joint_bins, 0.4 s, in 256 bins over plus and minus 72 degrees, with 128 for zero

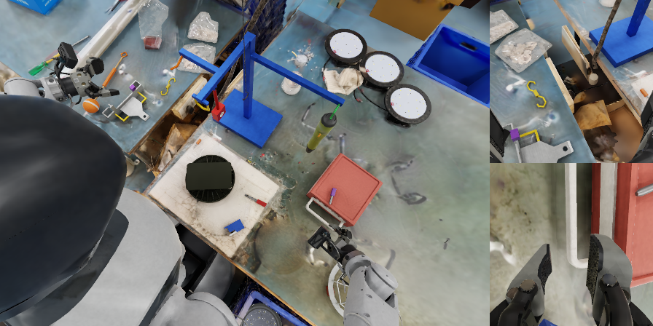R joints -132 10 102 -84 -77 -27 -28, 397 -443 92, 41 47 -78, 90 -8 42, 32. L joints 95 -74 -147 -117 15 -50 -72, 359 444 310, 89 -37 -27, -38 -92 2, 121. Camera 190 -218 992, 25 18 -95, 58 -81 0

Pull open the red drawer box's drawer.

96 149 139 137 148 146 128 66 128 128 128 128 128 128 128 255
